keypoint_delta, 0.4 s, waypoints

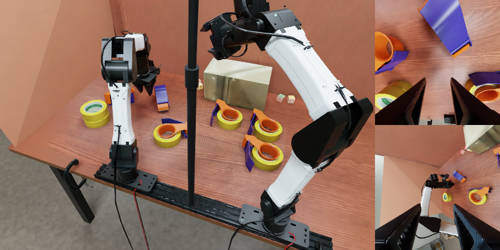R 57 277 680, -52 43 73, 42 88 -23, 57. L -194 606 907, -1 100 7, 89 4 -46, 44. Camera 733, 0 67 74, 100 0 0

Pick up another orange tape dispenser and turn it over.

R500499500498497501502505498 L423506587517494550494498503
